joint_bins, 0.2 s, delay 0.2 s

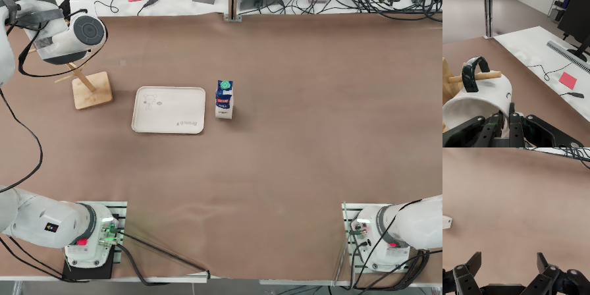R joints 15 2 -8 -86 3 90 -3, 570 -438 482, 1 5 -100, 19 -98 -5, 85. L joints -16 1 11 -129 70 146 -117, 638 532 282, 57 48 -67, 75 -63 19, 7. Camera -52 28 1037, 33 2 -94, 1 -100 -2

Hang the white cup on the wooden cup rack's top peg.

128 128 128 128 128 128 128 253 128 128 128 129 128 127 128 0
